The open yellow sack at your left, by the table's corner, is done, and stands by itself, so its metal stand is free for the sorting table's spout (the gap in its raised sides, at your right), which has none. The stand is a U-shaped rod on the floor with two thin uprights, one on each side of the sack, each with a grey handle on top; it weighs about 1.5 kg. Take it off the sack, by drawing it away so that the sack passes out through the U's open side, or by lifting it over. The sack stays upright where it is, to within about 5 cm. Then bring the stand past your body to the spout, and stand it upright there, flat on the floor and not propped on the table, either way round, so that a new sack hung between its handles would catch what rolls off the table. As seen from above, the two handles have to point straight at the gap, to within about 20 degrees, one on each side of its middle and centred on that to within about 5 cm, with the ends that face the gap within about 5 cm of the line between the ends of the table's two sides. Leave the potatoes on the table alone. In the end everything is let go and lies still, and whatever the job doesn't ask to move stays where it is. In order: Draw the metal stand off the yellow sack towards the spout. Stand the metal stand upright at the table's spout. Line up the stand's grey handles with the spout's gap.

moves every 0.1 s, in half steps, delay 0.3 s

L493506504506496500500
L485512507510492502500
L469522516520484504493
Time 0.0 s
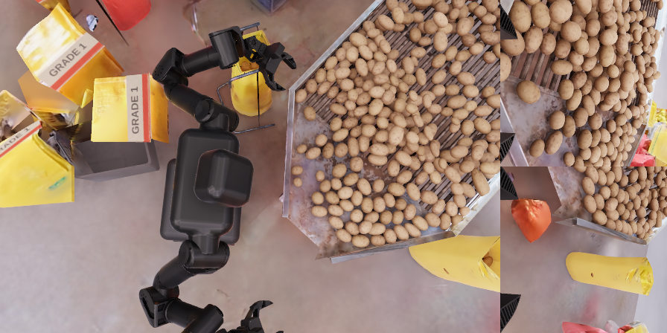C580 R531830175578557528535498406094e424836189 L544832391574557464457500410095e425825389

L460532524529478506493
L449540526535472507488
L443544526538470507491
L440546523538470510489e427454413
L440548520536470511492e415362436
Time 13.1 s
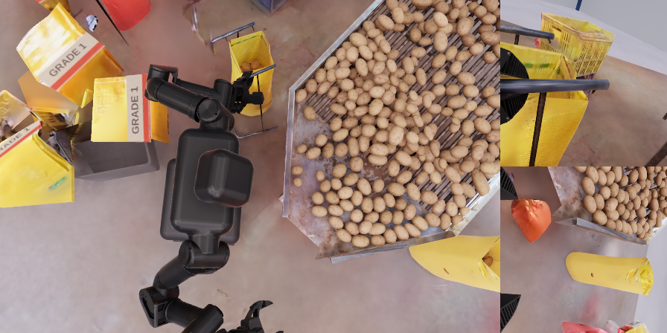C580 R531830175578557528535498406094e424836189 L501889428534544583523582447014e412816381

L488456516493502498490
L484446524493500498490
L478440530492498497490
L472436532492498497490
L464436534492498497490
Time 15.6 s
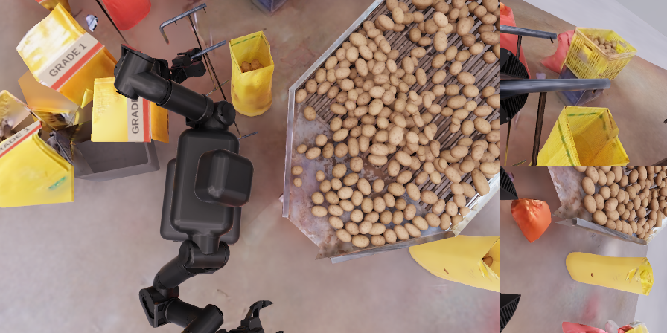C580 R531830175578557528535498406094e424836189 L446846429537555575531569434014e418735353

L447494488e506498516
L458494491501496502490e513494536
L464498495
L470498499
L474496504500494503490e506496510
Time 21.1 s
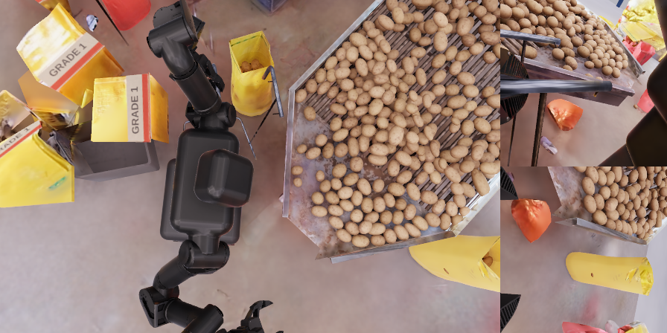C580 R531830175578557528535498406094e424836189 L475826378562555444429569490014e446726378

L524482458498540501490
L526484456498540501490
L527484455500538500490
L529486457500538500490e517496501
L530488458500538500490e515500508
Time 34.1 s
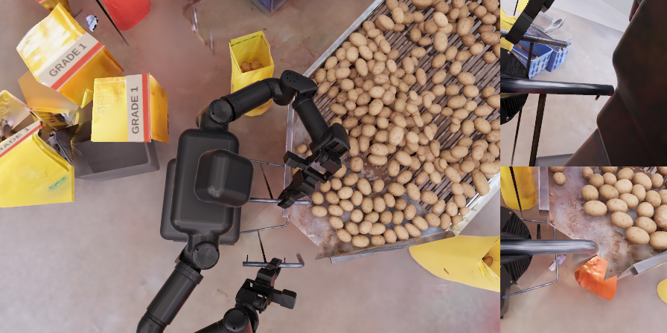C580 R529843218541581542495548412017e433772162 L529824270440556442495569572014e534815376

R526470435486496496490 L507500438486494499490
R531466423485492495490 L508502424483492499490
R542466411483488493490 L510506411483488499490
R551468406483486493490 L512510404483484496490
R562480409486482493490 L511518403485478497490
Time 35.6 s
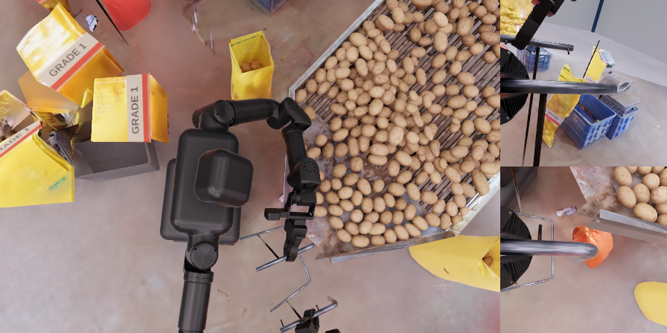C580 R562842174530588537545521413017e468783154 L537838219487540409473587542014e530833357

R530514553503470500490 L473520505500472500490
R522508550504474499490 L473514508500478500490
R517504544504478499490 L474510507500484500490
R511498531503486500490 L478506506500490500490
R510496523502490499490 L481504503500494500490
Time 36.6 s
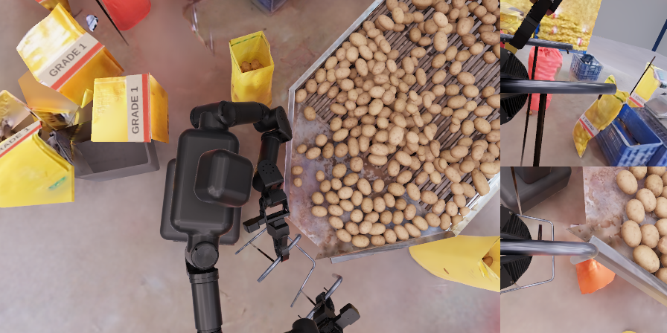C580 R573850187513588545573522436017e484790156 L534845220519540410459586530015e519845356

R505490506 L492498497
R504492505 L493498498
R503494503 L494500500
R503496503
hold
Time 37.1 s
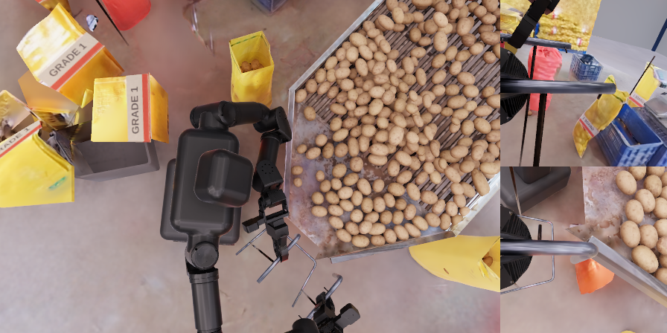C580 R573849188514588546574522436017e484790156 L533845219519540410459586530015e519845356

hold
hold
hold
hold
R497510500 L497512500
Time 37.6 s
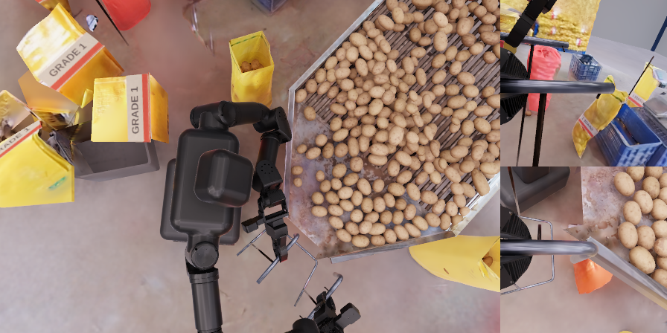C580 R574849188514588546574522437017e484790156 L532845219519540410460587530015e518846356

R494520500 L496522501
R489544502 L490546504502498499490
R481562503 L485562505
R476580505500498500490 L480580507502498499490
R474588504 L480588507
R477592507 L484592509
R480594507 L488592510
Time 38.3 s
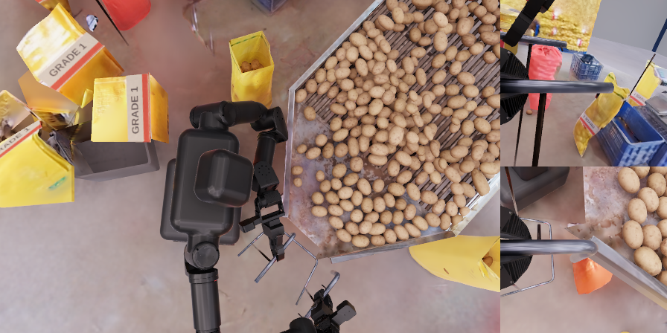C580 R572857189515587547575521437017e483791156 L530854219520539410461587529015e515848358

R484594509 L493592514
R486594512 L496592517
R489594515 L499592520
R488594516 L497592521
R488572513 L497570518
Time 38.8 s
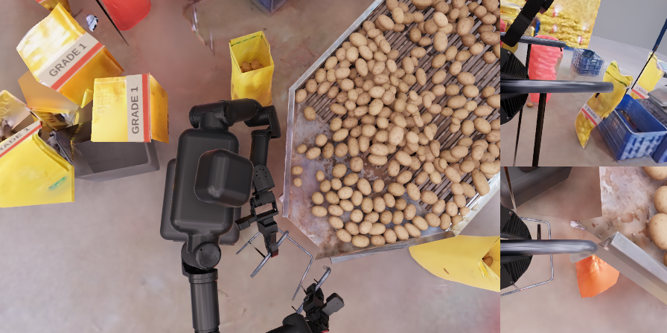C580 R569878192515587547575520437017e481795156 L526875221521539410461588529015e509851362

R488550508 L499548514
R493532504 L502532509
R494528502 L504528507
R496528501 L504528507
R496530498 L504528505
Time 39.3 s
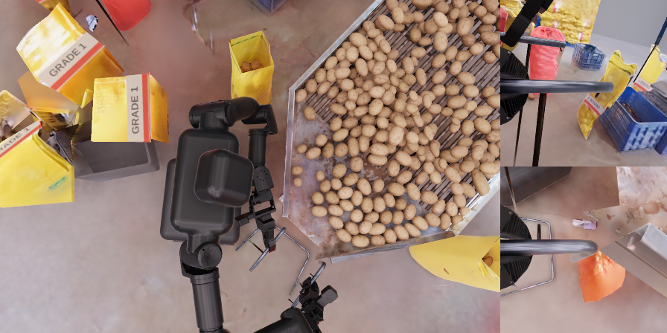C580 R568894195515587547575521437017e484801158 L525891225520539410461587529015e505852364

R495524497 L503524503
R495520497 L503518503
R495514497 L503512503
R493512498 L501512504
R492512499 L501512504
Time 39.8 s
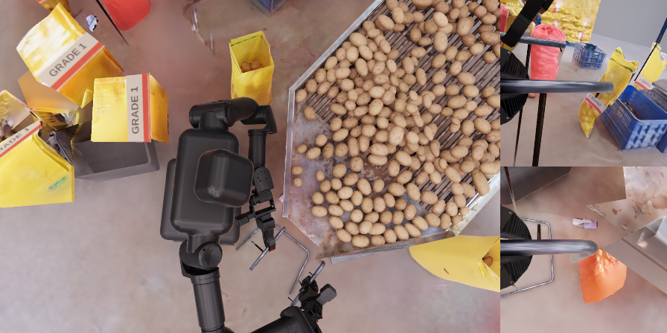C580 R568899196515587547575521437017e486803158 L525896225521539410461588529015e505852364

R492512499 L501512504
R492510499 L501510504
R493508498 L501510504
R494506500 L501508504
R494504500 L501508504
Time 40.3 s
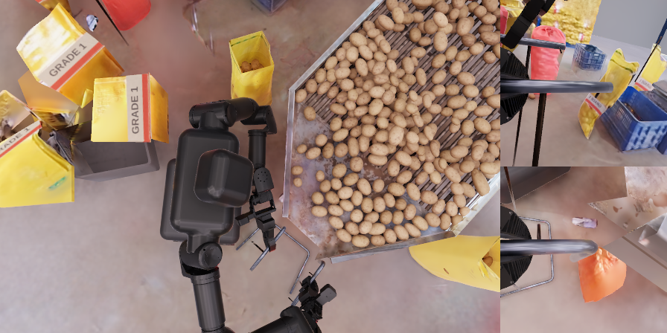C580 R568900195515587547575521437017e486803158 L526896225521538410461588528015e505852364

R494504500 L501508504
R494504500498500501524 L501508504503498500526
R494504500498500501524 L501508504503498500526
R496504498501500502521 L500506503501498502522
R500500497500500500509 L500498500500500500509
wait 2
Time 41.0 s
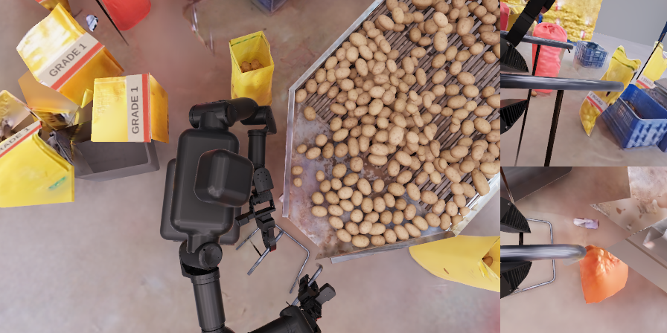C580 R567900196515587547575521438035e486803158 L525897226521540411460587529034e504853364

hold
hold
R499484493 L499492514
R497472484 L495488528
R495454476500500500505 L491480545499500498505
R495442473500500500505 L486472552499500498505
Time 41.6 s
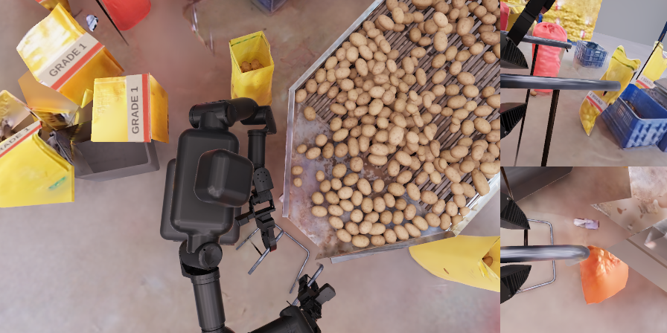C580 R567900195514587547575521438040e485802158 L525897227521540411460587529039e504852366

R496434474500500497510 L487466549500500500510
R496434477500500497507 L486460542498500501507
R497442481500500500509 L489462536498500501509
R500446484500500500506 L492466533500500500506
R499460490502500499506 L496474522500500500506
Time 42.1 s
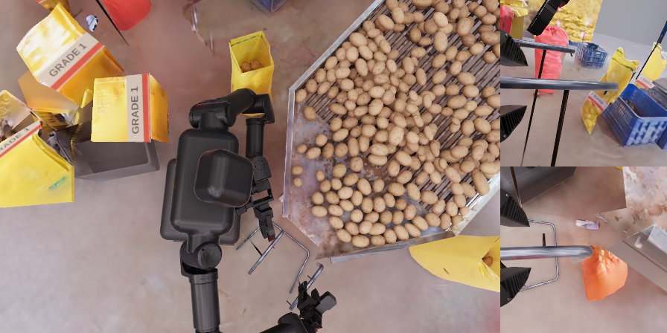C580 R565888189514587546575521437047e481797156 L523891237521540411461587529046e502849376

R501472492 L496482514
R499488498 L500492506
R500494500
hold
hold
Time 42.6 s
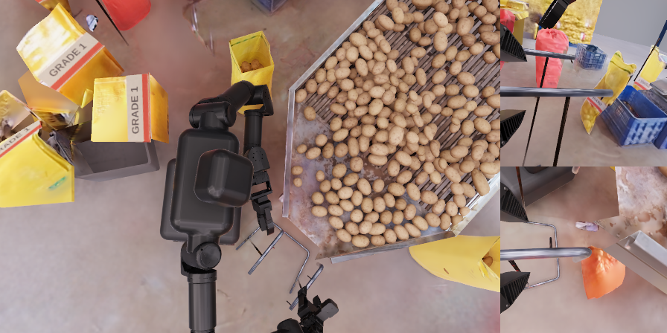C580 R564878186514587547575521437056e477794155 L521885244521540411461587529055e501845382

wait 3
R500514500 L501508489
R500528500 L500518476
R499552498498500501492 L500528460500500500492
R497564500498500501492 L501536452500500500492
R498566507500500503489 L502536448500500500489
R499562511500500503493 L505534445500500500493
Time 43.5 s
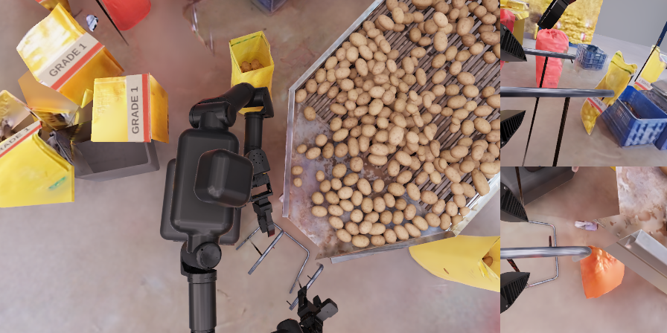C580 R565881186515587547575521438056e478794155 L522887240521539411461587529055e502847379

R503556519498500501492 L507528447500500500492
R503550519498500501495 L508526451500502500495
R503540519500500500494 L506520461500502500495
R502534514 L507516468
R499524508 L502510477
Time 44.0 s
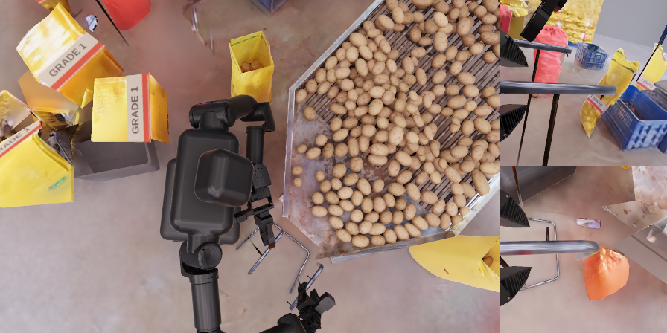C580 R565895189514587547575521438043e482800157 L524894227522539411461587529042e503852367

R500518506 L503506485
R500510500500500500462 L499504493500500500461
R498506501500500500462 L499500496500500500461
R497504500498500501472 L499500498500500500471
R497506500498500501485 L497500497500500500487
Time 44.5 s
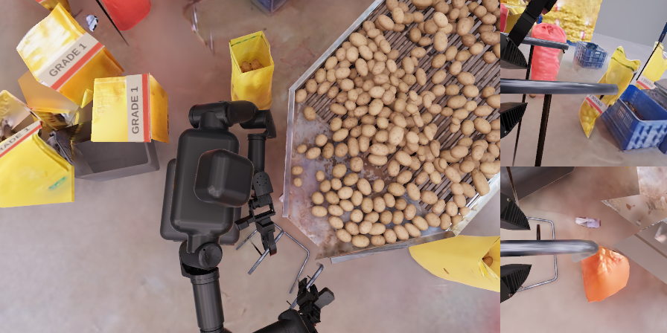C580 R566901192515587547575521438034e485803158 L525897221521539411461587529033e504854360

R497506500498500501485 L497500497500500500487
R497504500500500500485 L497498497500500500487
R497504500
R499504498
R499504498
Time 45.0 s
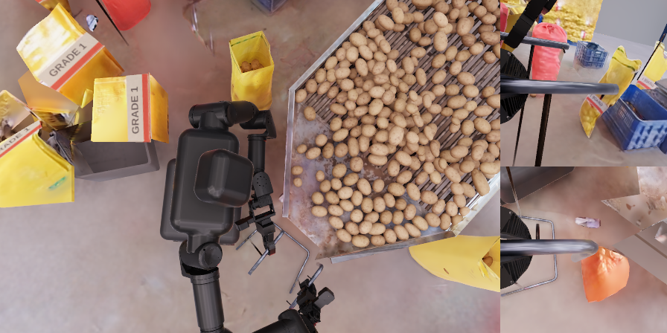C580 R566901192515587547575521438017e485803158 L526898221522540411461587529013e504854359

R497504500
R497504500
R497504500
R497504500
R497504500
R498500501 L498494501
R500494503 L500490503
R501486507 L502482506
R504480510 L507476508
R513480515 L513476512
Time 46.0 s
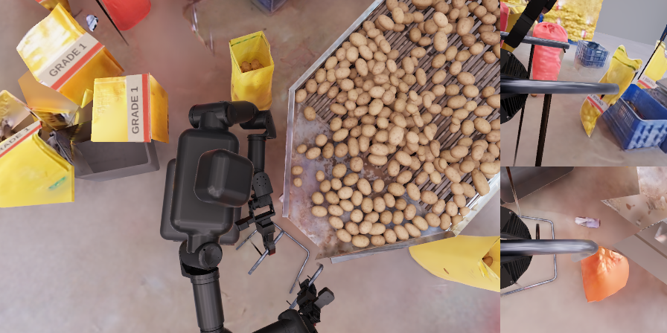C580 R566901192515587547576521438017e485803158 L525898221522540411461587530013e504854360

R520482520 L522480516
R523484520 L525484513
R522484516 L523484509
R518484511 L520484504
R514486507 L516484500
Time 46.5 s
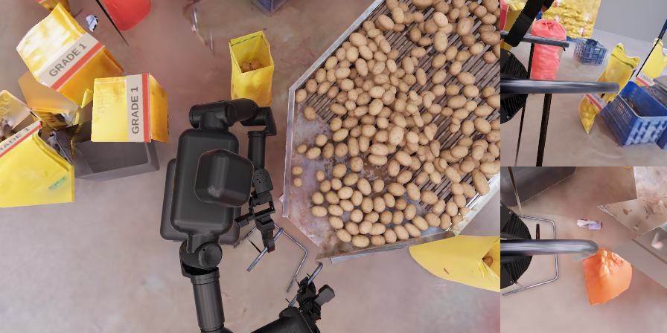C580 R566900195513588546575522437017e485803158 L525897225520542411460586531013e505853363

R512486505 L514484498
R512486505 L514484498
R512486505 L514484498
R512486505 L514484498
R510490505 L511488498
R505494503 L507492499
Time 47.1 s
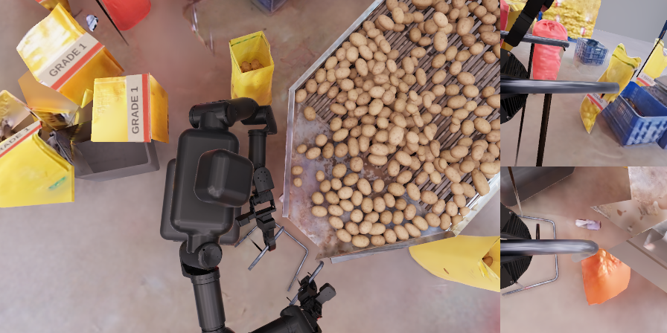C580 R567900196513588546575521437017e486803158 L526896226521541411460586531013e505852364

L503494497
L502496499
hold
hold
hold
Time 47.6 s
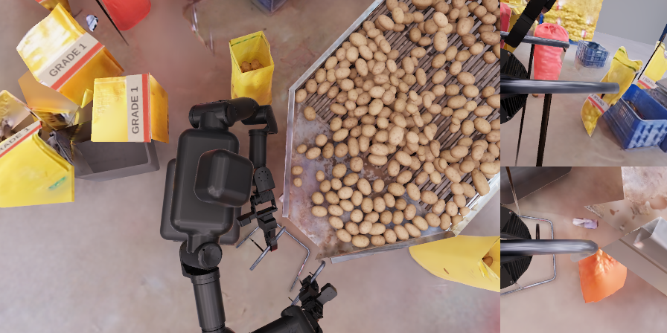C580 R568898196515587546575521438017e486803158 L527895226522540411460587530013e505852364

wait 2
R500508500 L500506500
R500514500 L500512500
R497518500 L500518500
R496520498 L497520500
R495518497 L494516500
R495516497 L494514500
R495512497 L494510500
R495510497 L494510500
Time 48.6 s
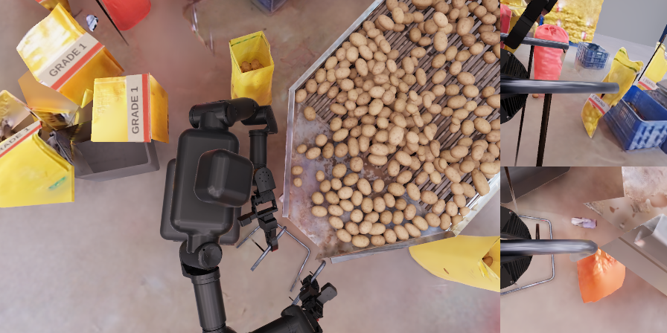C580 R569900197515587547576520438017e487804159 L528897225522539411461587529013e505852364

R493510498 L493508501
R493510498 L494508502
R493510498 L494508502
R493508498 L494508502
R493508498 L494508502
R495508497 L494508502
R495508497 L496508501
R493508498 L498506501
R493508498 L498504501
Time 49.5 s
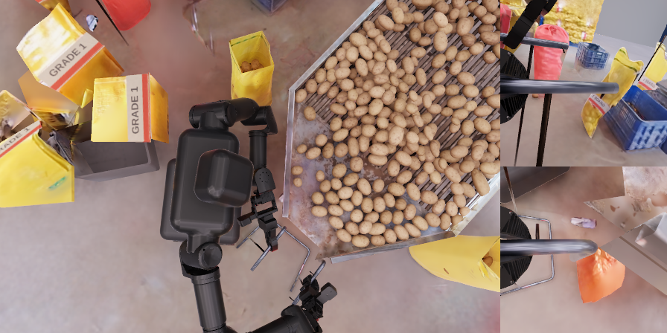C580 R569900197515587547576520438017e487804159 L528897225522539411461587529013e505853363

R493508498 L498504501
R493508498 L498504501
R493508498
R493508498
R493508498
R493508498
R493508498498500504525 L500502500500500500527
R493508498498500504525 L500502500500500500527
R496506498498500501521 L501502502500500500524
R499500496500502500509 L503502503500500500510
R499500496
L503502503
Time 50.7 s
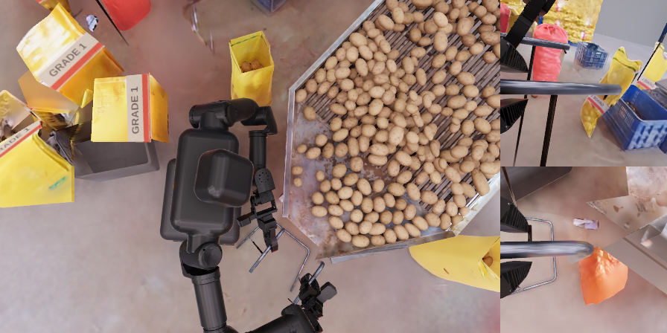C580 R568902197514587547576521438035e487804159 L527897225521539411461587529033e505853363

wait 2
R498488491 L499494514
R495474485 L495488528
R495452476499500498505 L490478543500500500505
R495440476500498497505 L486470552500500500505
R496436474502498499509 L488464550500500500510
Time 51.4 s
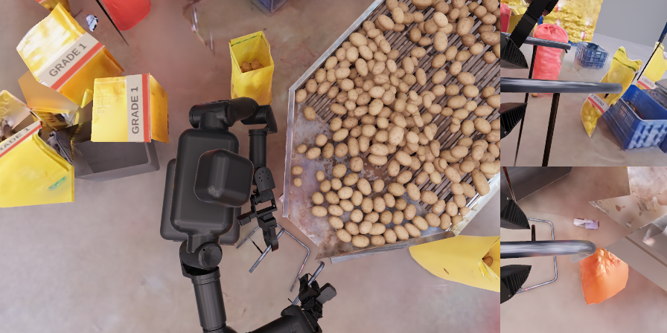C580 R568900195514587547575522437040e486803159 L527897227521539411461587529039e505852365

R494436478500500500507 L491458542500500500507
R497440481499500498509 L493460535499500498509
R498444486500500497506 L493462532499500498506
R499462490502500499506 L496474522500498500506
R500474494 L499480514
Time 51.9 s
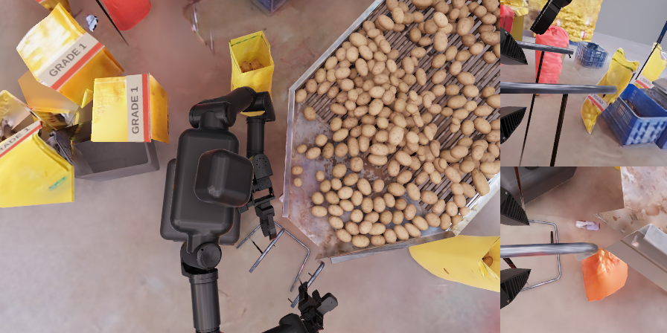C580 R565887189514587547575522437050e481797156 L524890239521540411461587530049e503848377

R502488499 L498490507
R502492499 L501496502
hold
hold
hold
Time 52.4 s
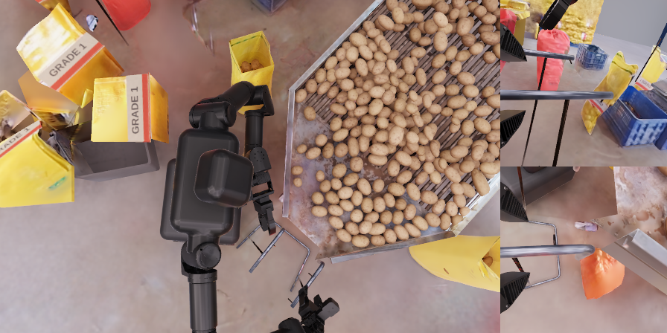C580 R565880187514587547575522437056e479794155 L523885243521540411460587529055e501845382

hold
hold
hold
hold
hold
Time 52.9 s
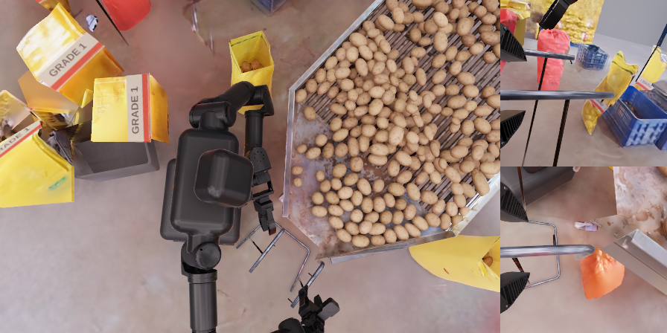C580 R565879187514587547575522438056e478794155 L523885243522540411461587529055e501845382

hold
hold
hold
hold
hold
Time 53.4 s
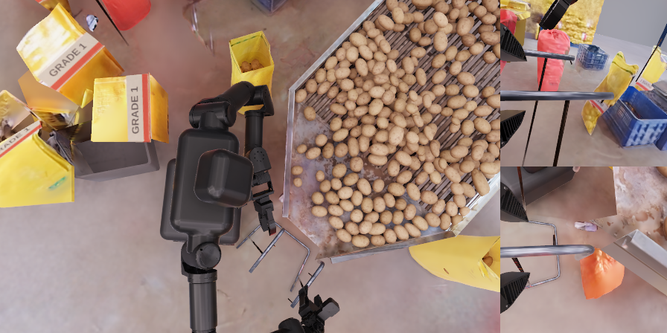C580 R565879187514587547575521438056e478794155 L523885243522540411461587529055e501845382

hold
hold
hold
hold
hold
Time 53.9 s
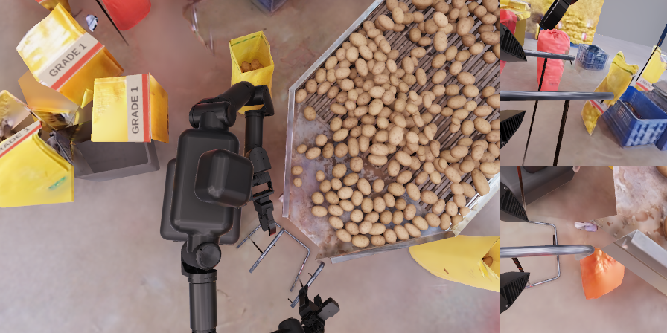C580 R565879187514587547575521438056e478794155 L523885243522540411461587529055e501845382

done
